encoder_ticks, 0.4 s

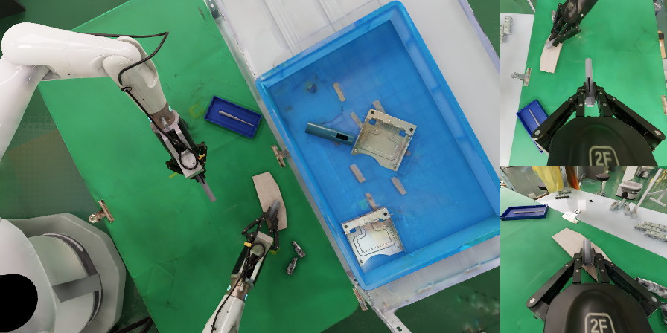R joints 52 -47 -51 74 -76 -16 30, 533 -116 28, 66 54 -52, 63 -78 -1, 20. L joints -99 49 67 -76 76 78 -33, 387 70 129, 1 -57 -82, -99 -9 5, 16. Camera 500 -25 1256, 3 5 -100, 91 -41 0
2639,1518,1469,2895,1186,1869,2394,20,917,2604,2810,1185,2915,2940,1675,16

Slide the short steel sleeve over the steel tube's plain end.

2561,1529,1614,2913,1282,1778,2153,0,915,2604,2812,1185,2914,2938,1675,0
